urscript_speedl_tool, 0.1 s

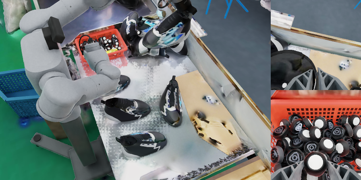R -268 1074 1103, -17 64 75, 96 -7 27, 28. L 257 716 943, 47 87 17, 54 -13 -83, 6. Camera 1146, 0 81 59, 100 0 0

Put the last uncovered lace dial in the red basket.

speedl(in_tool([-0.010, -0.004, 0.000, -0.02, 0.02, -0.02]), a=5) # right
rq_move(119) # right
speedl(in_tool([0.000, 0.000, 0.000, 0.00, 0.00, 0.00]), a=5) # left
rq_move(255) # left
